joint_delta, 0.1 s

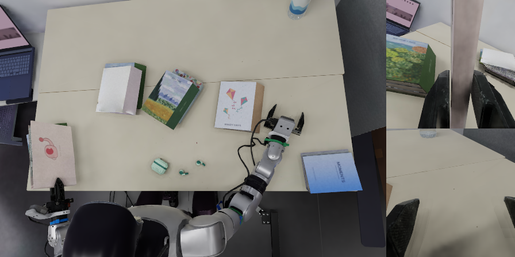R joints -17 -25 -27 35 15 -3 8, 349 -409 35, 89 -40 -21, -39 -92 5, 82. L joints 56 36 16 -8 -83 -32 -36, 123 371 111, 98 20 -2, 19 -91 38, 16. Camera 134 -206 870, 19 14 -97, -1 -99 -15

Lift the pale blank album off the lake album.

L527520538472220738409484
